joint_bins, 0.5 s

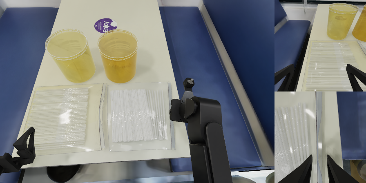R joints -25 9 1 -78 -18 -9 85, 515 -248 37, 31 13 -94, -13 -98 -18, 27. L joints -2 -5 3 112 6 1 -42, 444 235 133, 93 1 -37, 2 -100 2, 99. Camera 325 -78 547, 49 -6 -87, -7 -100 4

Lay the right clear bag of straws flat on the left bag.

128 128 129 128 128 127 128 72 128 128 128 128 128 128 128 252
